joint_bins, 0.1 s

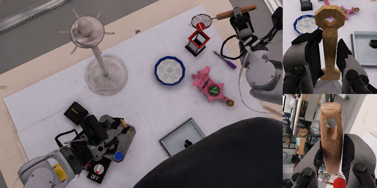R joints -60 -27 20 -89 51 -12 -51, 478 -436 179, 91 -30 -27, -37 -34 -87, 23. L joints 68 -44 -37 -97 64 -36 11, 313 30 237, 16 -95 -25, -99 -17 2, 14. Camera 195 35 1134, 19 -10 -98, -45 -89 0

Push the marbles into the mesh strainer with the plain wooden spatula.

121 122 132 134 113 122 120 18 128 128 128 128 128 128 128 0
